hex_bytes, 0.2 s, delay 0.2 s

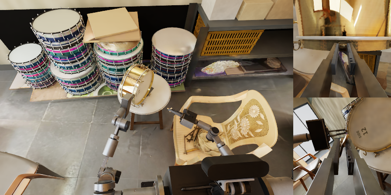R 168 966 591, -87 -2 49, 41 53 74, 8. L -97 997 721, 27 41 87, 21 -91 36, 13. Camera 1328, 1 81 58, 100 -1 0

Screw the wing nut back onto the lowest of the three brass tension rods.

800800800800800800FFF78480A7F17FA88F7BBFFF
